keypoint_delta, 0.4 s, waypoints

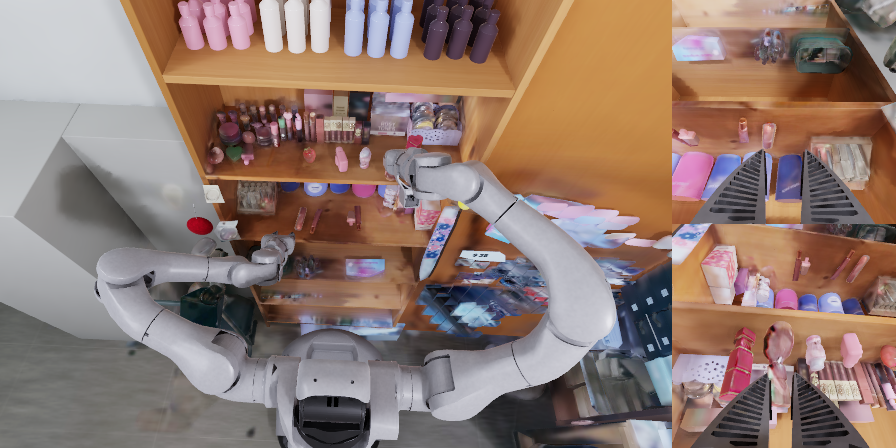R 175 779 693, -5 67 74, -100 1 -8, 24. L -161 1147 653, 3 70 71, -100 0 4, 44. Camera 1270, 2 85 52, 100 -2 0

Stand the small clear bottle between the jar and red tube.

R501504526490497503501498502 L500500500495500500504500500
